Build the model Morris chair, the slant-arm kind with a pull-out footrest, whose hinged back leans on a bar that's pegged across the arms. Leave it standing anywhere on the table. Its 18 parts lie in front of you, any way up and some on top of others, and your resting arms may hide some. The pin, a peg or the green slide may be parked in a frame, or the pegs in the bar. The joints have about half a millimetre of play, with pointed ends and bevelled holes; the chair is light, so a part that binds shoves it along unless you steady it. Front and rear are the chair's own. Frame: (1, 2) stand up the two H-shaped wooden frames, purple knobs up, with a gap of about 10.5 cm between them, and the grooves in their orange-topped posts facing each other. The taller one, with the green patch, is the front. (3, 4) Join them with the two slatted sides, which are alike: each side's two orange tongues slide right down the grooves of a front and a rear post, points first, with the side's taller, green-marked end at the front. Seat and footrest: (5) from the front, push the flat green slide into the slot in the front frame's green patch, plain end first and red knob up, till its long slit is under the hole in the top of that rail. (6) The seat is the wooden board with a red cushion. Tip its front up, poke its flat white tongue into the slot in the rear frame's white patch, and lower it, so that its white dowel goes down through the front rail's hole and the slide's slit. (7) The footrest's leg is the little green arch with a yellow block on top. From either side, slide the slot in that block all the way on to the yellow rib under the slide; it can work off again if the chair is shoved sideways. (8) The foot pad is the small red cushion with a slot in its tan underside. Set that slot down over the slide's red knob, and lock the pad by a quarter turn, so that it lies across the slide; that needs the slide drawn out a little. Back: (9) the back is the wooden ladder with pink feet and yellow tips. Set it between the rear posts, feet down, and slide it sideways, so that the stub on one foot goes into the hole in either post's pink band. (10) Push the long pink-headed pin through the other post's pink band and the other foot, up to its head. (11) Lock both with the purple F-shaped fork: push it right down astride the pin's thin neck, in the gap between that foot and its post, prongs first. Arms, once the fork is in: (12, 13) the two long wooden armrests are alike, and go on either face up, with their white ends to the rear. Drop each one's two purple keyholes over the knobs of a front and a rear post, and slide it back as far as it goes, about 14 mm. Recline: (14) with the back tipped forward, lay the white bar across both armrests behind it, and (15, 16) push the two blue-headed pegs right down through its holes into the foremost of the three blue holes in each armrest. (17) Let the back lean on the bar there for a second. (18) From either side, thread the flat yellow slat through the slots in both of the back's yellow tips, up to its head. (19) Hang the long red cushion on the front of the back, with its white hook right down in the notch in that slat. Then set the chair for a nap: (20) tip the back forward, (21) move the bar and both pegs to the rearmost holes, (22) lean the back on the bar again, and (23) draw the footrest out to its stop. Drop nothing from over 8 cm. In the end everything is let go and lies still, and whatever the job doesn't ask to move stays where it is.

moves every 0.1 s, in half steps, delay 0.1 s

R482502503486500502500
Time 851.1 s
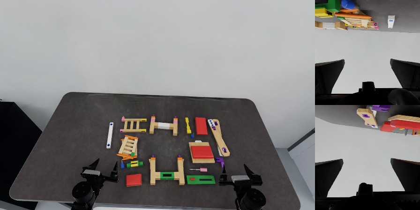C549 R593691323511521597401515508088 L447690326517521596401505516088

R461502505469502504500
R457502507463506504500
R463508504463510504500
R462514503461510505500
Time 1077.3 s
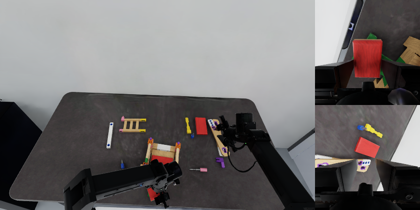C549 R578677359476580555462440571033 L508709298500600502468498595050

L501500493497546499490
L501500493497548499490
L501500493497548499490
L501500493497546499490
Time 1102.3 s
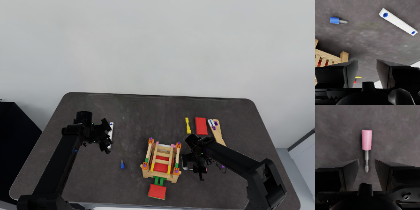C549 R557718324508600502494502400028 L450681349535586538442488580032

R506496504
R506498504
R506498504
R506496504
R506496504
R506498504
R506498504
R506498504
R505496507
R505496507
R504498505
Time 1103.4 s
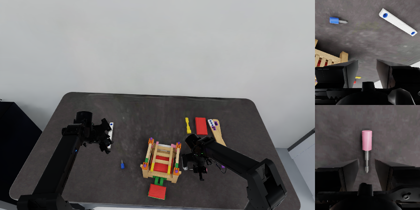C549 R557718325508600502494503400028 L450681349534586539441488580032

R505498502
R505498502
R505498502
R505498502
R505498502
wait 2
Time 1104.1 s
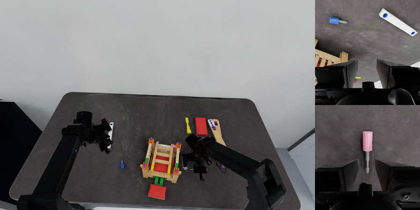C549 R558717325509600502494503400028 L450681349534586539441488580032

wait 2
R501512502
R502524504
R502530504
R502526504
R500516504
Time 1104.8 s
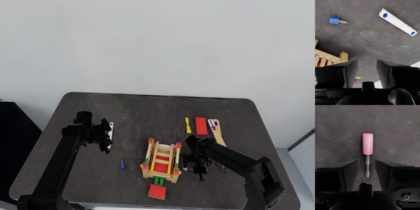C549 R558721325510600502494503400028 L450681349534586539441488580032

R499508503
R500502500501500502472
R500502500501500502472
R500502500501500502486
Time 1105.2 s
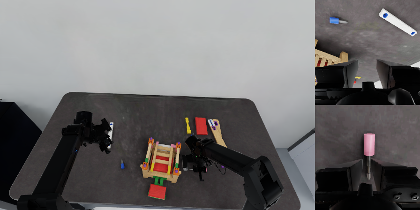C549 R559722325509600502494503400011 L450681349534586539441488580032

R498500501501500502493
R498500501501500502493
R498500501501502502493
R497474497500496500493
R495446493499492498493
R493438488501478491493
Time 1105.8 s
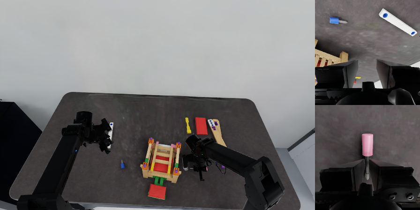C549 R559719326509600503495503400007 L450681349534586539441488580032

R492448481501466487493
R494460479500458485493
R493464483500458485493
R494466485502458484493
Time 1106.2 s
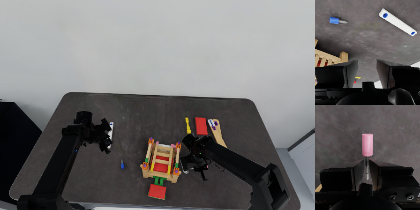C549 R557710323515599507517504401007 L450681349534586539441488580032

R492466486502458484493
R492470486501462487493 L529496490490498496500
R493476488501466487493 L558494478479496491500
R496480491500472489493 L566490475477494490500
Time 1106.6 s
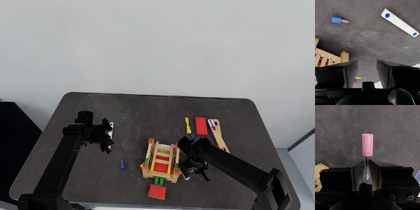C549 R555704320521597513541503409007 L453681348535587535441492580032

R496480491501472491493 L565488474474494489500
R494480492503470490493 L567488473471492488500
R494482492503472490493 L565490474474494489500
R494482490500470489493 L567488473475494486505
